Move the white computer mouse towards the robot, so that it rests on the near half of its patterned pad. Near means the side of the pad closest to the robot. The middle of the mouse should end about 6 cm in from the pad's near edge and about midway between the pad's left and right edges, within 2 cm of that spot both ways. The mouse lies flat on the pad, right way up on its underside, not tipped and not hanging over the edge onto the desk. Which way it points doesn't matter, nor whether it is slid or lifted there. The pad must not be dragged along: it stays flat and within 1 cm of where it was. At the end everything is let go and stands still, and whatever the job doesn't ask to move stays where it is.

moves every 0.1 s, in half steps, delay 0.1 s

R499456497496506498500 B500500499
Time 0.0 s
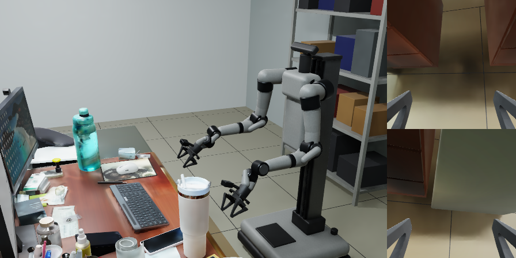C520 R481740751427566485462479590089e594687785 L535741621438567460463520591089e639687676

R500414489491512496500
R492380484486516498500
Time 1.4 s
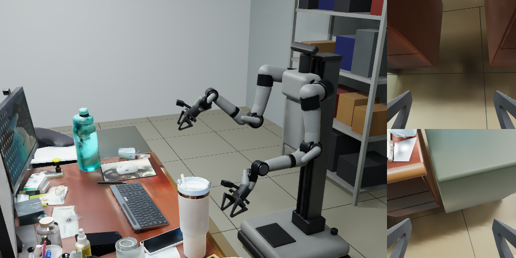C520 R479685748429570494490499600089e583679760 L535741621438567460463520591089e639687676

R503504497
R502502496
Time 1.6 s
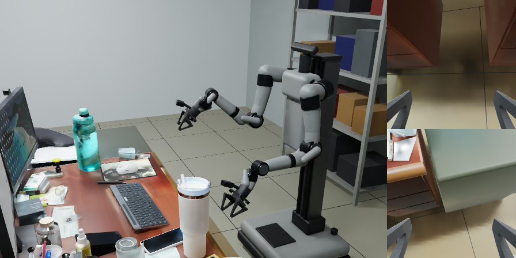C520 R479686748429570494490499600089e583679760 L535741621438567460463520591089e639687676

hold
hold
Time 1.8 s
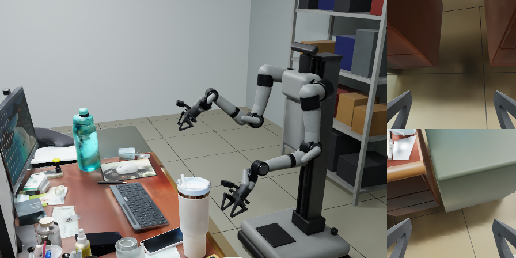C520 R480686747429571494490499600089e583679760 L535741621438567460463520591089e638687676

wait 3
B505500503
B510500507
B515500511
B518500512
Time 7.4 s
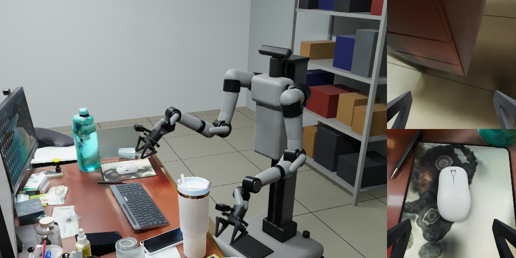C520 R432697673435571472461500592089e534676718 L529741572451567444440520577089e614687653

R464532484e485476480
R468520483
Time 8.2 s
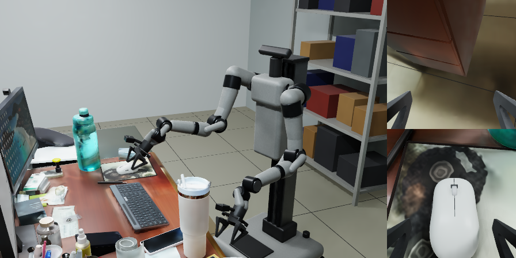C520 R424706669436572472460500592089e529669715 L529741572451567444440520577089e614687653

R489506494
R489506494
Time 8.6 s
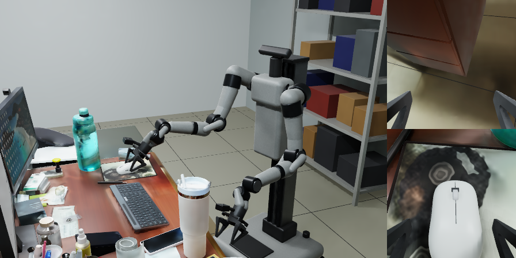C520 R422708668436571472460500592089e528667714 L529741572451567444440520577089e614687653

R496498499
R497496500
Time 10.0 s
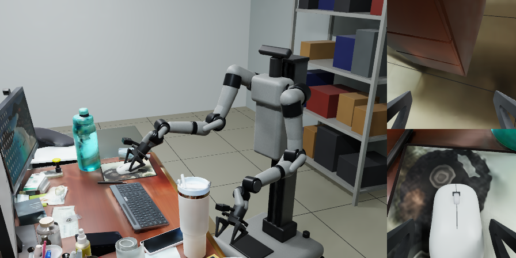C520 R421708668436571471460501592076e527666714 L529741572451567444440520577089e614687653

R500500500500500500490
R499500502500500500490
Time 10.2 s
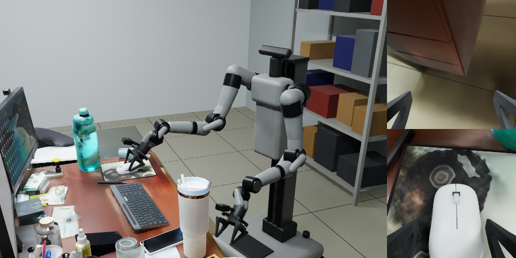C520 R421708668436571471460501592069e527666714 L529741572451567444440520577089e614687653

R499500502500500500490
R500500500500500500490
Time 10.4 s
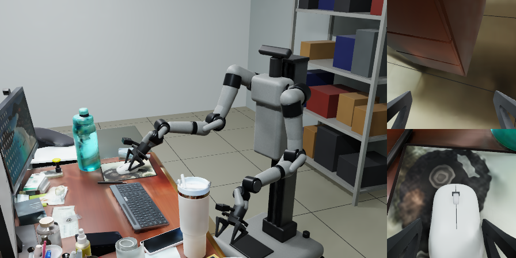C520 R421708668436571472460500592064e527666714 L529741572451567444440520577089e614687653

R501500498500500500490
R501500498500500500490
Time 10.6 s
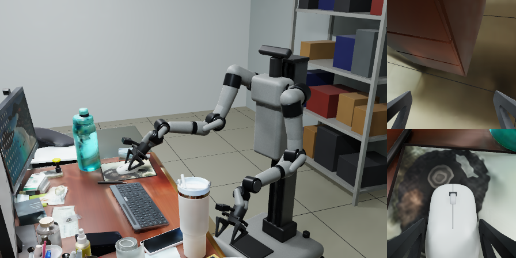C520 R421708668436571472460500592057e527666714 L529741572451567444440520577089e614687653

R500500500500500500490
R500500500500500500495
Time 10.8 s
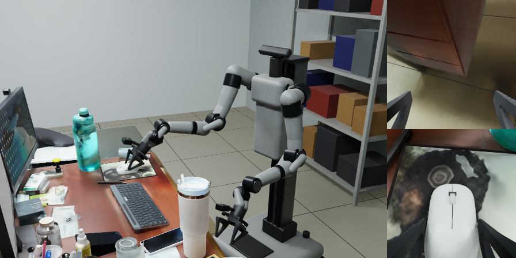C520 R421708668436571472460500592056e527666714 L529741572451567444440520577089e614687653

R501500498500500500495
R501494498500500500495
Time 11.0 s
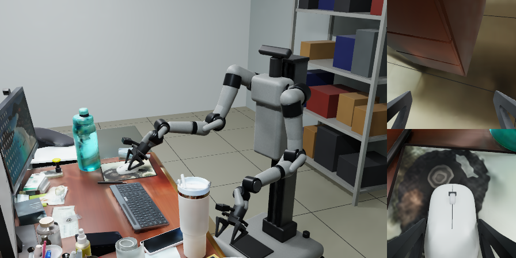C520 R421708668436571472460500592056e527666714 L529741572451567444440520577089e614687653

R500486500500500500505
R500476500
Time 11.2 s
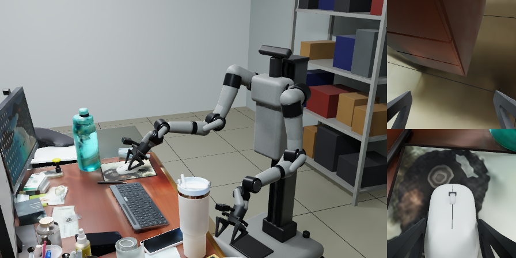C520 R421708668436571472460500592056e527666714 L529741572451567444440520577089e614687653

R498470499
R497476498
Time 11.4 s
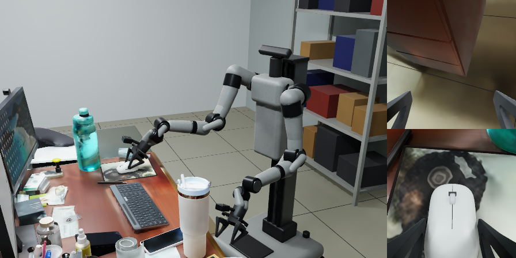C520 R421706669436571472460500592056e527666714 L529741572451567444440520577089e614687653

R498488496
R500492497
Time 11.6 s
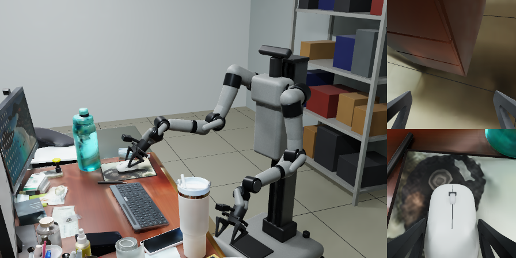C520 R421704669436571472460500592056e527666714 L529741572451567444440520577089e614687653

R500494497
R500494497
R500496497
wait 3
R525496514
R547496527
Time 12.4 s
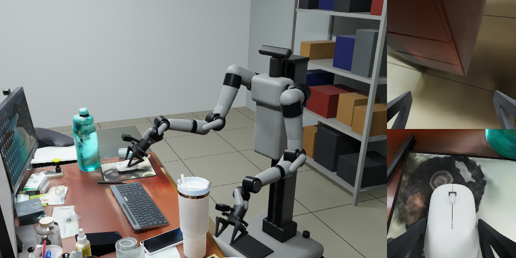C520 R422703668435571472460500592056e528667714 L529741572451567444440520577089e614687653

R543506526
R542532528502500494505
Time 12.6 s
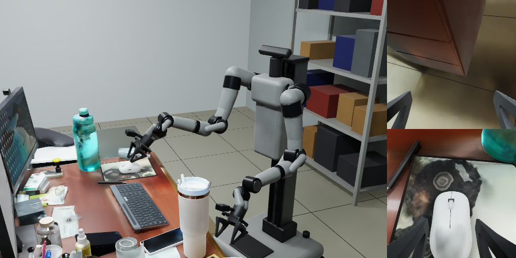C520 R426700671434569471460500592050e532672716 L529741572451567444440520577089e614687653

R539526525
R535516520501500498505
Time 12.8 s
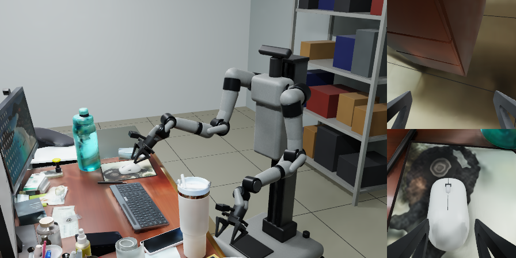C520 R430701673434570472460499592047e534675718 L529741572451567444440520577089e614687653

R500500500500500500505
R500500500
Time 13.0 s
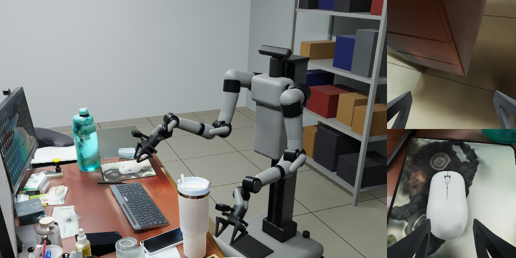C520 R432703674435571472460499592044e535677719 L529741572451567444440520577089e614687653

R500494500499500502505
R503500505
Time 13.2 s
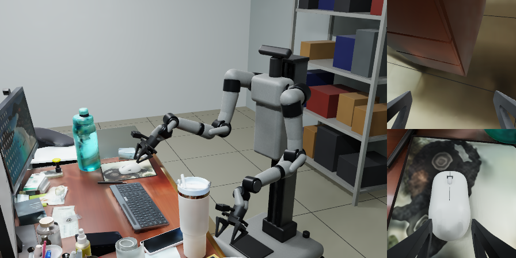C520 R430699673433569471460499592041e535676718 L529741572451567444440520577089e614687653

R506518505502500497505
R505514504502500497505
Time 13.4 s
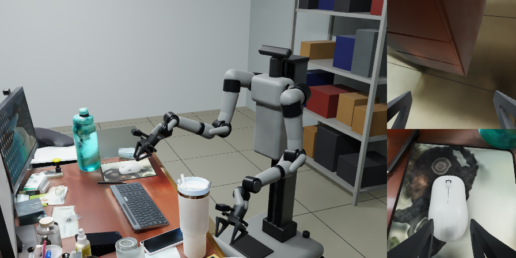C520 R431700674434569472460499592038e535677719 L529741572451567444440520577089e614687653

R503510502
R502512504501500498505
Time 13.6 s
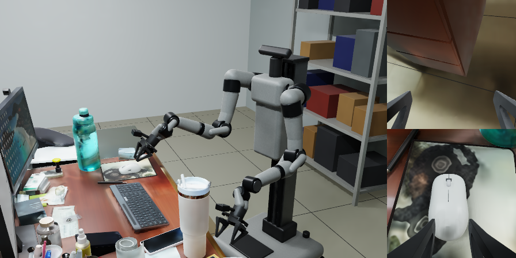C520 R431700673434569472460499592035e535677719 L529741572451567444440520577089e614687653

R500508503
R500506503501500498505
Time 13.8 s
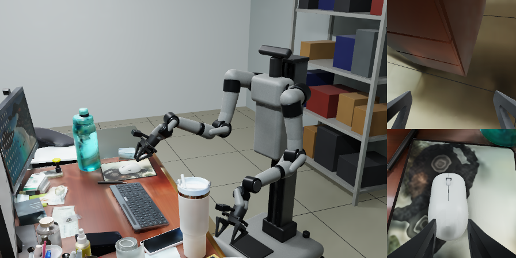C520 R431701674434570472460499592032e535677719 L529741572451567444440520577089e614687653

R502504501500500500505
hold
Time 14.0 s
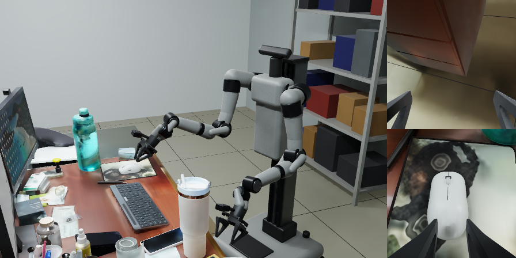C520 R431701674434570472460499592029e535677719 L529741572451567444440520577089e614687653

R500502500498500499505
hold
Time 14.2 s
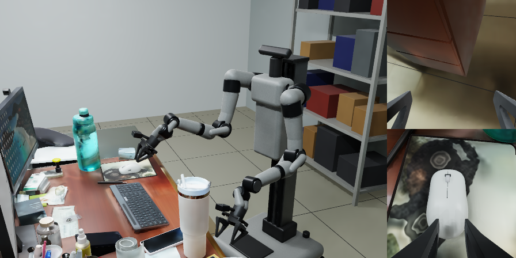C520 R431702674435570472460499592027e536677719 L529741572451567444440520577089e614687653

R500496497500500500505
R500496497500500500505
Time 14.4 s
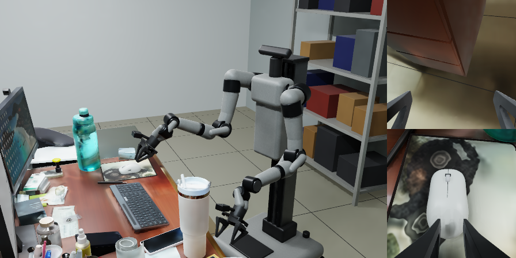C520 R432702674435570472460499592023e536677719 L529741572451567444440520577089e614687653

hold
R500498500500500500505
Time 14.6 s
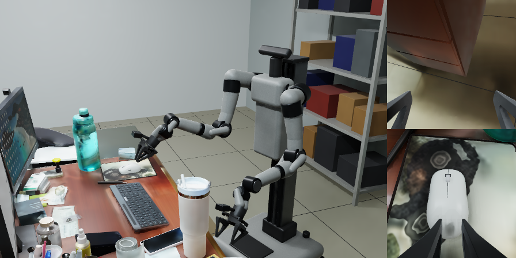C520 R431702674434570472460499592020e536677719 L529741572451567444440520577089e614687653

hold
R500502500500500500505
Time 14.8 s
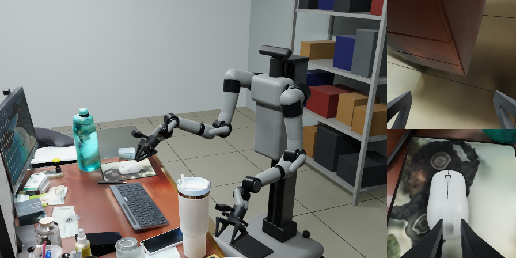C520 R431702674434570472460499592016e535677719 L529741572451567444440520577089e614687653

R500502500500500500505
hold
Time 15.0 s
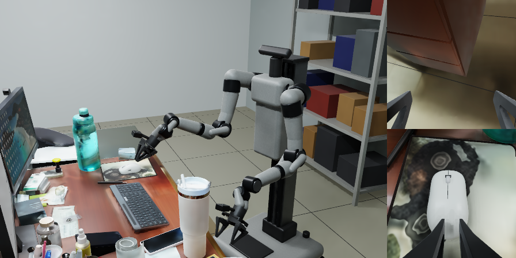C520 R431702674434570472460499592013e535677719 L529741572451567444440520577089e614687653

R500500500500500500505
hold
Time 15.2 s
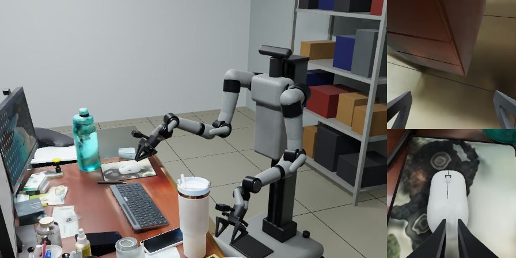C520 R431702674434570472460499592011e535677719 L529741572451567444440520577089e614687653

R500500500500500500505
R500500500500500500505
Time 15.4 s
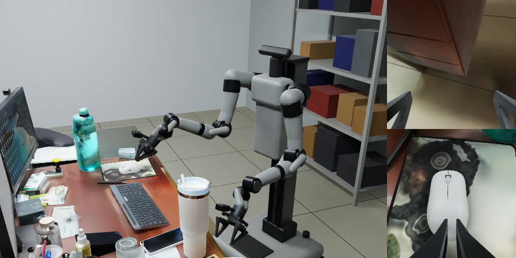C520 R431702674434570472460499592008e535677719 L529741572451567444440520577089e614687653

hold
R500500500500500500505
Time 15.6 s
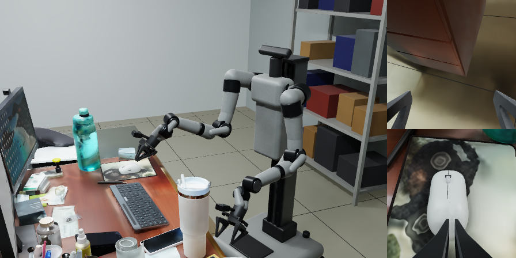C520 R431702674434570472460499592005e535677719 L529741572451567444440520577089e614687653

hold
R500500500500500500505
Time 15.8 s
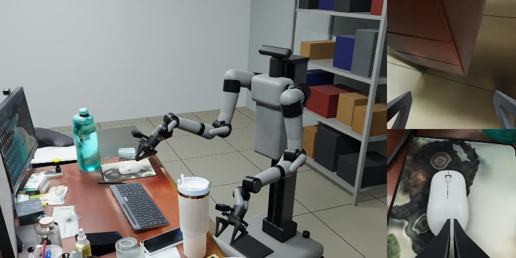C520 R431702674434570472460499592001e535677719 L529741572451567444440520577089e614687653

R500500500500500500505
hold
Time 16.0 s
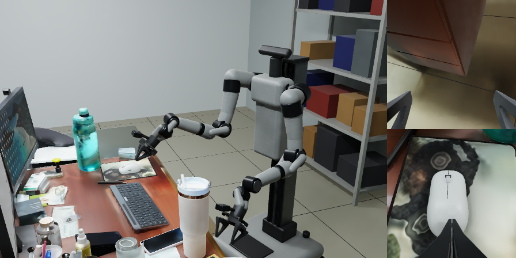C520 R431702674434570472460499592000e535677719 L529741572451567444440520577089e614687653

R500500500500500500505
hold
R500500500500500500540
R500500500500500500540
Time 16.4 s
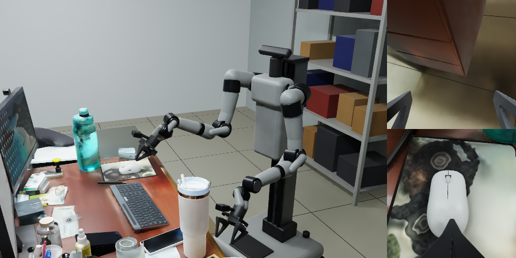C520 R431702674434570472460499592009e535677719 L529741572451567444440520577089e614687653

R499500502500500500540
R500500500500500500540
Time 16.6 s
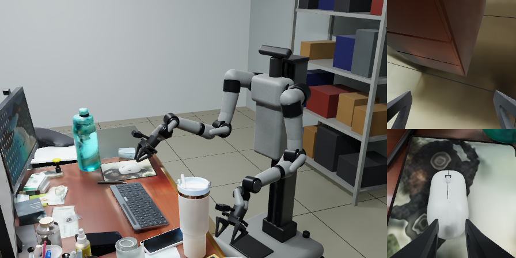C520 R431702674434570472460499592035e535677719 L529741572451567444440520577089e614687653

R500500500500500500540
R500500500500500500534
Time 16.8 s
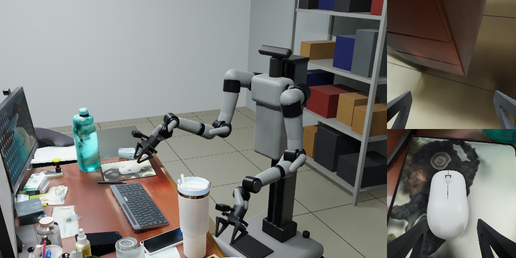C520 R431702674434570472460499592071e535677719 L529741572451567444440520577089e614687653

R500500500500500500518
R500500500500500500507
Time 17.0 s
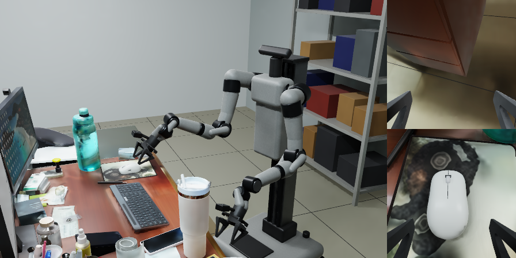C520 R431702674434570472460499592084e535677719 L529741572451567444440520577089e614687653

hold
hold
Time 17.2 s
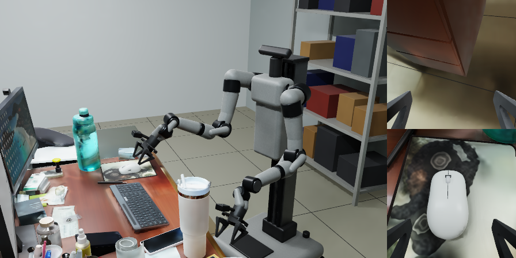C520 R431702674434570472460499592087e535677719 L529741572451567444440520577089e614687653

hold
R488512493
R478520486
R480514490
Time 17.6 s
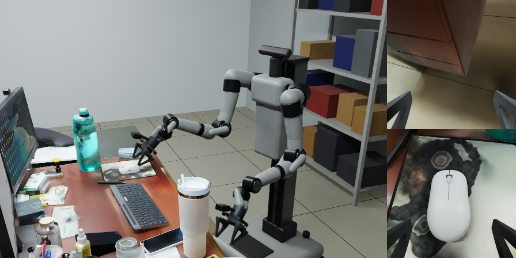C520 R430705673435571472459499591088e534676718 L529741572451567444440520577089e614687653

R481504488498502499500
R481504488
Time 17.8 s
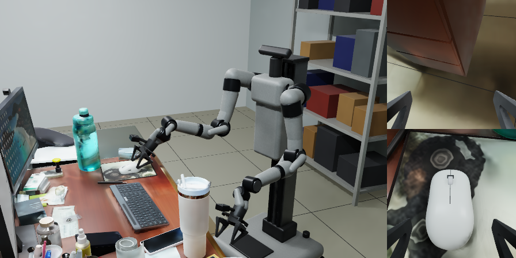C520 R429706672436571472459499591088e534675717 L529741572451567444440520577089e614687653

R484506488
R486504492
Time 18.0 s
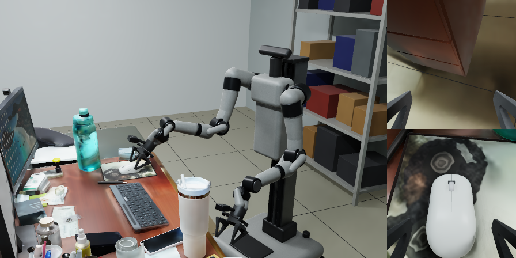C520 R427707670436571471459500591088e532673716 L529741572451567444440520577089e614687653

R488502496
R488500496
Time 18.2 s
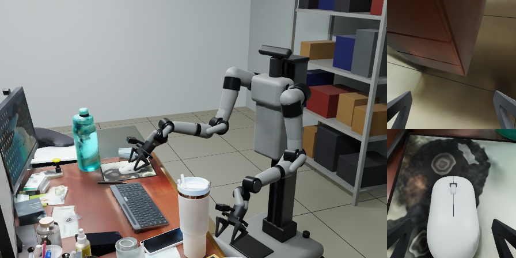C520 R426708670436571471460500591088e531672716 L529741572451567444440520577089e614687653

R487504495
R487504495
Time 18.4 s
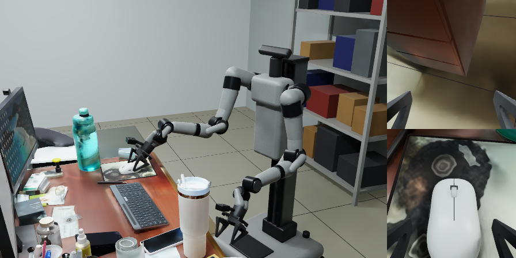C520 R425709669436571471460500591088e531671715 L529741572451567444440520577089e614687653

R491500495
R494496498
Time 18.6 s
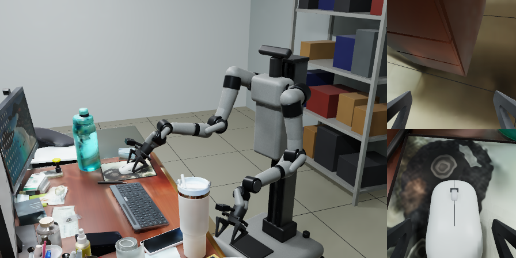C520 R424709668436571471459501591088e530670715 L529741572451567444440520577089e614687653

R494496501
R496496502
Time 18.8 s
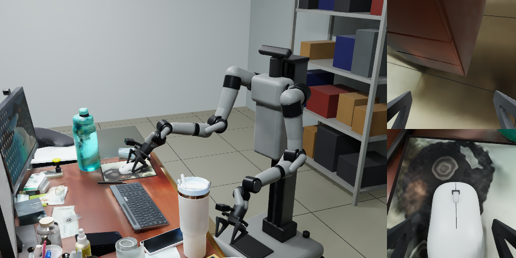C520 R424709668436571471459501591088e530670715 L529741572451567444440520577089e614687653

R498496503e505498491
R498496503
